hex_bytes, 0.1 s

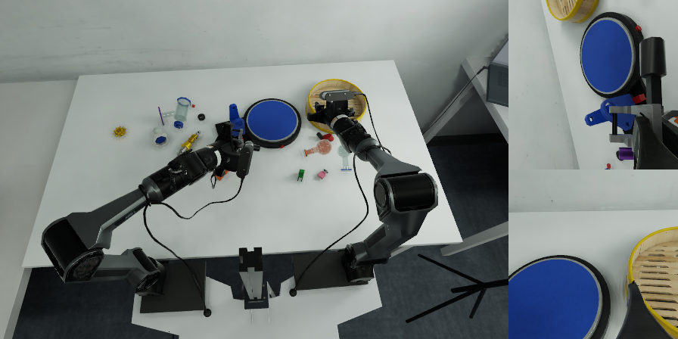R 210 750 623, -19 45 87, 98 7 17, 31. L -60 691 440, 38 64 67, -22 76 -60, 6. Camera 924, -1 89 46, 100 1 0

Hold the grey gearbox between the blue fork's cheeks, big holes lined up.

7DB8327DF7BB7C08CFADC8407D67FF82E814831FFF
